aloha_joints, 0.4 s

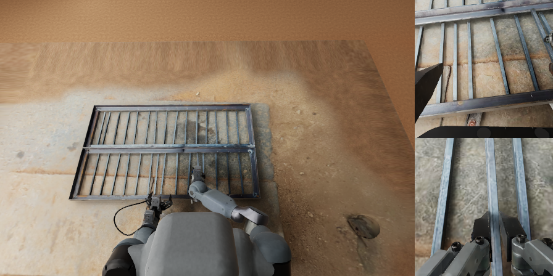R joints -42 85 -36 60 62 -13 47, 484 38 31, 59 3 -81, 5 -100 0, 11. L joints 114 -74 -30 -122 -10 15 -3, 304 230 231, 81 -7 -59, -11 -99 -3, 101. Camera 57 -26 1459, 43 0 -90, -1 -100 0
[1.989, -1.291, -0.527, -2.125, -0.175, 0.260, -0.058, 1.00, -0.726, 1.484, -0.624, 1.052, 1.083, -0.223, 0.819, 0.11]

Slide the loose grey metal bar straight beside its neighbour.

[1.989, -1.291, -0.527, -2.125, -0.175, 0.260, -0.058, 1.00, -0.735, 1.478, -0.620, 1.066, 1.089, -0.214, 0.835, 0.00]
